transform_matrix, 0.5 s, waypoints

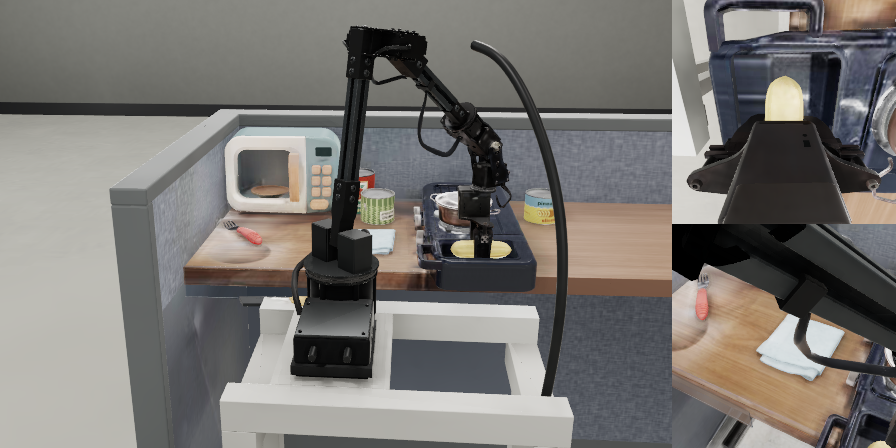R 186 -200 48, -1 -1 -100, 100 3 -1, 31. Camera -938 -78 473, 94 9 -33, 9 -100 -1
matrix: -0.031 0.999 -0.012 0.186 0.999 0.030 -0.013 -0.200 -0.012 -0.012 -1.000 0.048; gripper: 0.031

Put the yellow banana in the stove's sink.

matrix: -0.020 1.000 -0.007 0.187 1.000 0.020 -0.008 -0.200 -0.008 -0.007 -1.000 0.037; gripper: 0.046
